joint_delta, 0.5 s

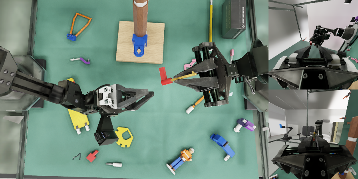R joints 2 -16 60 -10 -67 5, -44 -82 314, -19 92 35, 98 18 6, 5. L joints -17 23 40 -18 -93 98, -75 -5 247, 7 -87 48, 1 -48 -88, 30. Camera -154 8 795, 17 3 -98, 1 -100 -3

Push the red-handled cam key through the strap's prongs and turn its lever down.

R500500500500500500496 L522521468502445568499
